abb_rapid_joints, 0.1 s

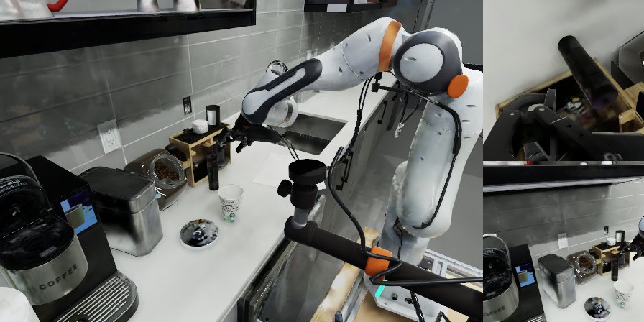R joints 16 -4 -16 -133 26 158 -2, 615 9 355, 48 18 -86, 27 90 34, 82. Camera -2 724 851, 53 -69 -50, -79 -61 0
MoveAbsJ [15.6,-4.0,-15.7,-133.4,26.1,158.3,-2.2], vmax, fine, tool0;
g_MoveTo 82.0;

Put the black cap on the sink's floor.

MoveAbsJ [13.5,-0.9,-11.8,-125.3,5.0,151.7,29.9], vmax, fine, tool0;
g_MoveTo 81.9;
